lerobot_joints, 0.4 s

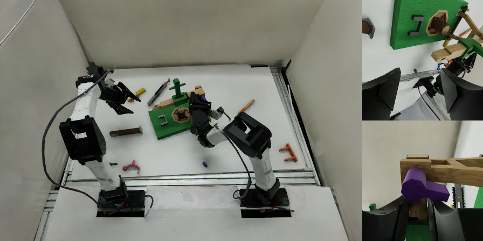R joints 45 120 55 66 54 88, 441 -21 169, 99 -16 2, 1 -3 -100, 24. L joints 9 104 92 -63 33 -36, 374 257 196, 32 -50 -80, 55 -59 59, 62. Camera -191 23 964, 53 2 -85, -1 -100 -3
{"right_j1.pos": 45.2, "right_j2.pos": 119.5, "right_j3.pos": 54.9, "right_j4.pos": 65.5, "right_j5.pos": 54.5, "right_j6.pos": 88.2, "right_grip.pos": 27, "left_j1.pos": 9.3, "left_j2.pos": 103.7, "left_j3.pos": 91.7, "left_j4.pos": -62.7, "left_j5.pos": 33.3, "left_j6.pos": -35.8, "left_grip.pos": 70}

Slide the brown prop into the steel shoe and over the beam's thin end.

{"right_j1.pos": 45.2, "right_j2.pos": 119.5, "right_j3.pos": 54.9, "right_j4.pos": 65.5, "right_j5.pos": 54.5, "right_j6.pos": 88.2, "right_grip.pos": 0, "left_j1.pos": 15.5, "left_j2.pos": 105.8, "left_j3.pos": 89.3, "left_j4.pos": -69.5, "left_j5.pos": 23.8, "left_j6.pos": -51.3, "left_grip.pos": 70}
